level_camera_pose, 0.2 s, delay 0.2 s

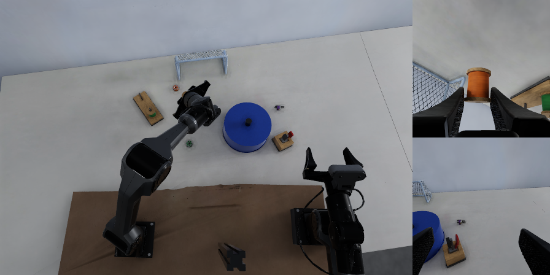R 341 779 221, 1 27 96, 100 1 -1, 100. L -79 911 473, -29 75 59, -70 26 -67, 32. Camera 991, -1 95 33, 100 1 0
R585695305501527596600501499100 L480728368471575559430526433032

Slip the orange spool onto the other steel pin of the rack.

L465718369462573558429517432021
